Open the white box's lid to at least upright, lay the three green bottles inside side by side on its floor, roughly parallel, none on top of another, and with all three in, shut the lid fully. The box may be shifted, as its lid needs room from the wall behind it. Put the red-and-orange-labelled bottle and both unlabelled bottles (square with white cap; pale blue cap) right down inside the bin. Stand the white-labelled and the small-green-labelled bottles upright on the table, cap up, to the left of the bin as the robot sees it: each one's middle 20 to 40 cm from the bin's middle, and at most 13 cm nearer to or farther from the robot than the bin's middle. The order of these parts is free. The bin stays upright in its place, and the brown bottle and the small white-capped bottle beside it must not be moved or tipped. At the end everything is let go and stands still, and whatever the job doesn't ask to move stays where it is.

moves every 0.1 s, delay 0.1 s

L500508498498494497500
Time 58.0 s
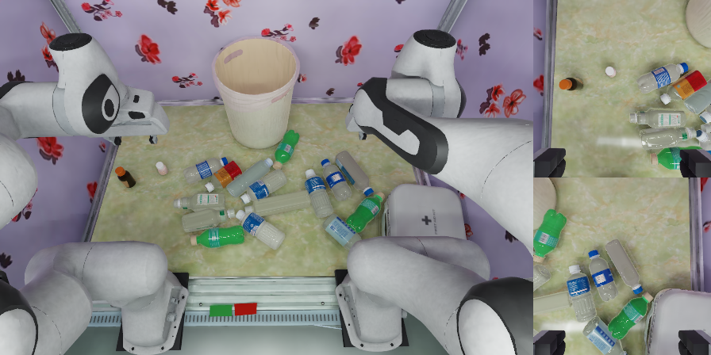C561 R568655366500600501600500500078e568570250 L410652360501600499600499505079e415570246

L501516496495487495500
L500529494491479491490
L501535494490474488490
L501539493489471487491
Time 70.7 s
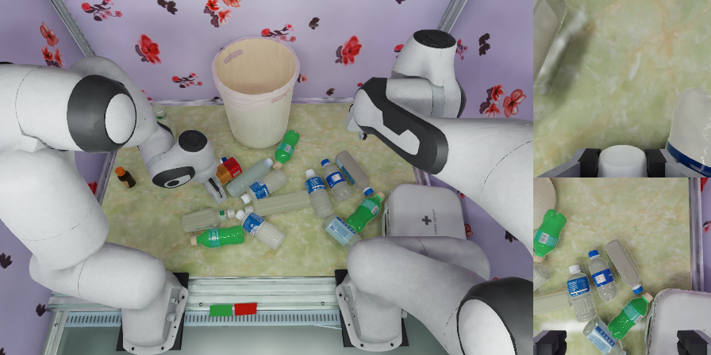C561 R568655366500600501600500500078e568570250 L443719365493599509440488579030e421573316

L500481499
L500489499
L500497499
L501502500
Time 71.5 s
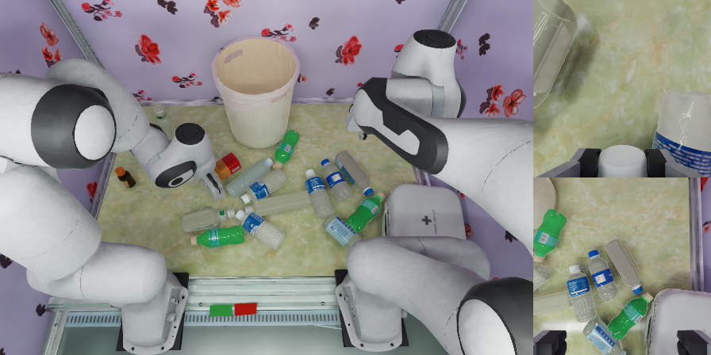C561 R568655366500600501600500500078e568570250 L443714365493599508440489579030e420568307

L500487500500500500509
L500473501
L503452509502509507500
L508443516503517513500
L514440525504520517500
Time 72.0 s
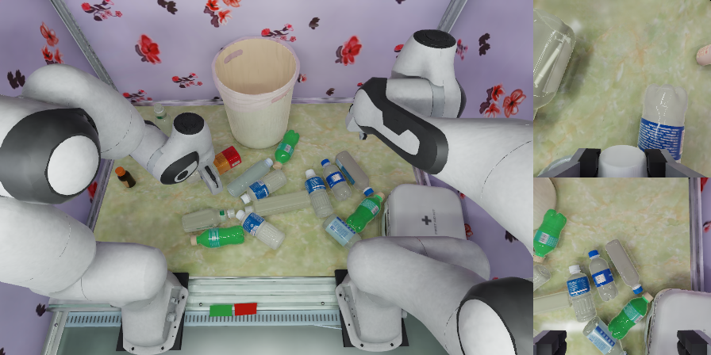C561 R568655366500600501600500500078e568570250 L445697369486598513452482586030e420565294

L513442528503522518500
L511444528504522518500
L512442528504522518500
L513442527505523518500
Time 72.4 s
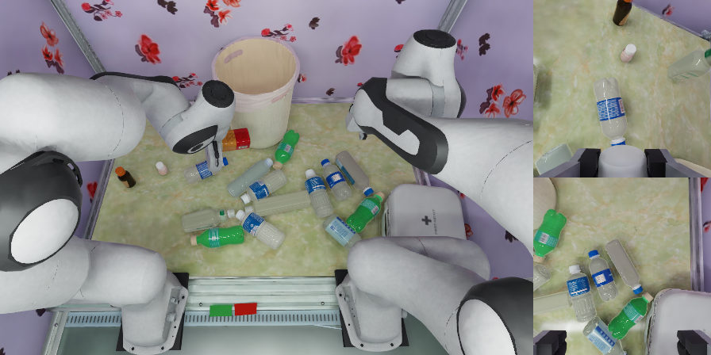C561 R568655366500600501600500500078e568570250 L451673381468591527490468594030e421563281

L513442528504523518500
L512442528504522518500
L513442528504522518500
L515442529505522518500
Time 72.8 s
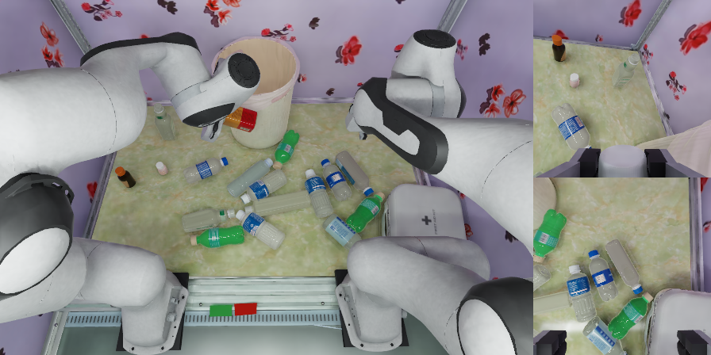C561 R568655366500600501600500500078e568570250 L457649393458578546531465588030e421563277

L515444530504522517500
L518449536504521516500
L522455542503520515500
L528473551504522517500
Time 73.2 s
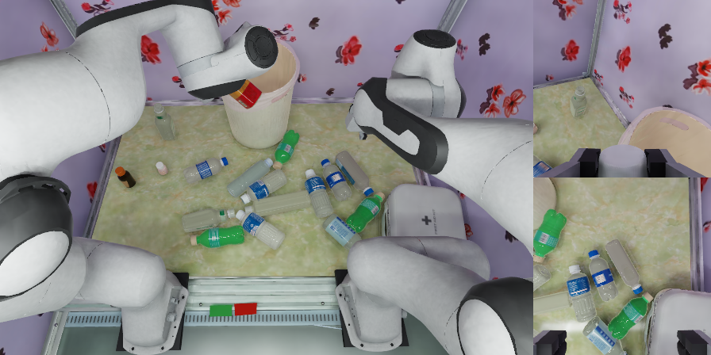C561 R568655366500600501600500500078e568570250 L465627407459565564565472570030e422564281

L532485557505524519500
L533495559505525519500
L532495559505524518500
L527503545504521515500
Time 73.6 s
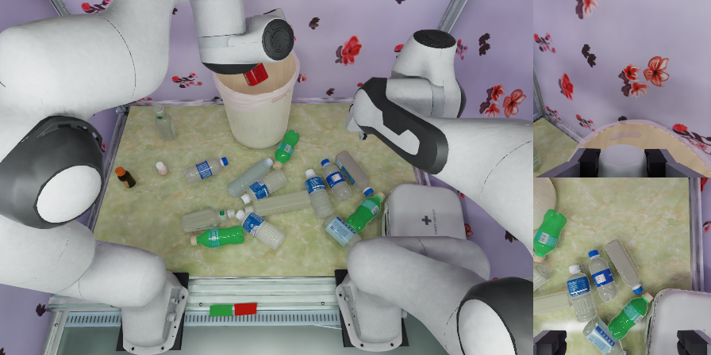C561 R568655366500600501600500500078e568570250 L478623431470550581591490540030e425566298

L524516531504517513500
L515533506502509507500
L510541490502503502500
L504547481
